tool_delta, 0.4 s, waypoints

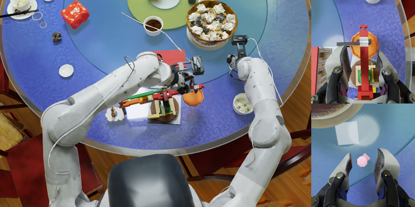R 376 1057 653, -4 70 71, 100 1 4, 38. L 133 895 422, 68 73 10, 15 0 -99, 45. Camera 1139, -1 93 36, 100 1 0

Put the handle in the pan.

R500499503500500500462 L499499500500500500501
